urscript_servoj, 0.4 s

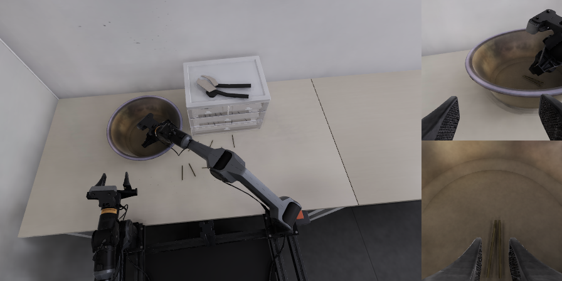R joints 59 153 -139 -3 40 6, 427 214 60, 44 49 -75, 73 -68 -1, 23. L joints -1 3 -1 1 16 6, 183 307 190, 97 6 -23, 3 -99 -14, 70. Camera -115 -32 988, 46 -2 -89, -9 -100 -2
servoj([1.0276, 2.6619, -2.4346, -0.0566, 0.6929, 0.0978]) # right
rq_move(195) # right
servoj([-0.0103, 0.0437, -0.0095, 0.0131, 0.2808, 0.1113]) # left
rq_move(74) # left

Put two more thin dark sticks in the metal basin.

servoj([1.0513, 2.4851, -2.3088, -0.2079, 0.8878, 0.2227]) # right
rq_move(126) # right
servoj([0.0242, 0.2566, -0.1300, -0.0853, 0.3342, 0.0549]) # left
rq_move(77) # left
